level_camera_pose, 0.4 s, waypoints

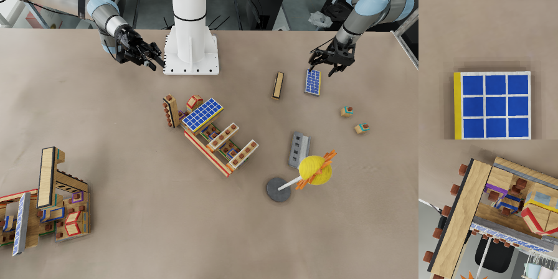R -159 520 543, 75 22 -63, 56 32 77, 43. L 534 634 652, 0 100 0, -96 0 29, 84. Camera 697, 5 90 43, 100 -5 0
R460630386575522437556532577043 L634658413500600500404500529084

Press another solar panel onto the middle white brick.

L633672412500600500404500528084
